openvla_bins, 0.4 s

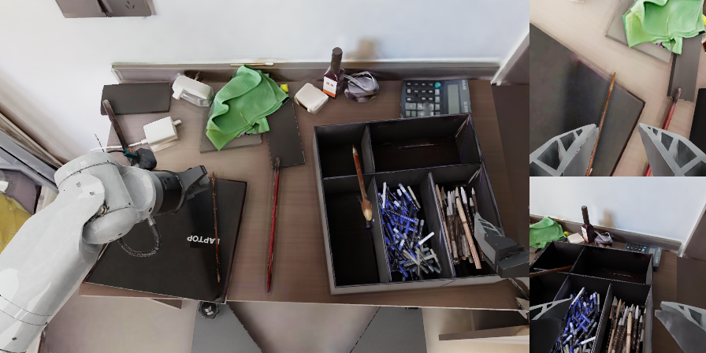R 344 56 606, -17 -50 85, 97 -25 4, 79. L -125 26 796, 36 -1 93, 81 -49 -32, 35. Camera 843, -7 -37 -93

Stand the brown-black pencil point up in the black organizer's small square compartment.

128 128 128 128 128 128 255 92 131 139 138 119 186 110
